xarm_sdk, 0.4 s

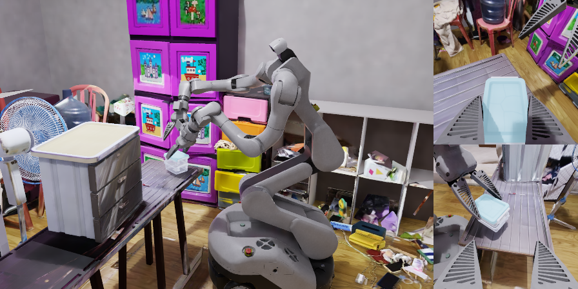R 528 -257 133, 17 65 -74, 97 -26 -1, 119. L 511 -105 102, 41 -49 -77, -76 -65 1, 96. Base. Camera 327 1826 862, -2 -94 -34, -100 2 0
right.set_servo_cartesian([528.0, -257.4, 132.7, -179.3, -42.2, 74.6])
right.set_gripper_position(844)
left.set_servo_cartesian([510.6, -104.8, 102.1, 179.4, -39.6, -48.8])
left.set_gripper_position(679)
base.move(0.0, 0.0, 0.0)

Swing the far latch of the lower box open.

right.set_servo_cartesian([533.5, -250.8, 127.7, -179.9, -41.6, 76.9])
right.set_gripper_position(797)
left.set_servo_cartesian([520.0, -80.9, 106.5, 179.0, -40.1, -61.0])
left.set_gripper_position(603)
base.move(0.0, 0.1, 0.0)
